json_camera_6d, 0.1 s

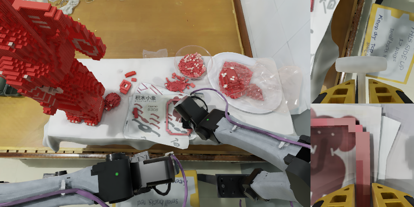R 144 52 749, 0 -9 100, 100 3 0, 14. L -18 208 581, 24 25 94, 26 91 -32, 11. Camera 747, 0 -33 -94
{"right": {"position": [0.144, 0.052, 0.749], "rotation": [0.027, -0.996, -0.086, 1.000, 0.027, -0.003], "gripper": 0.014}, "left": {"position": [-0.018, 0.208, 0.581], "rotation": [0.934, -0.322, -0.155, 0.262, 0.912, -0.316], "gripper": 0.011}}

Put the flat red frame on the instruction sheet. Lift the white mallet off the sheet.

{"right": {"position": [0.145, 0.052, 0.745], "rotation": [0.027, -0.996, -0.086, 1.000, 0.027, -0.003], "gripper": 0.028}, "left": {"position": [-0.017, 0.208, 0.581], "rotation": [0.934, -0.322, -0.155, 0.262, 0.912, -0.316], "gripper": 0.000}}
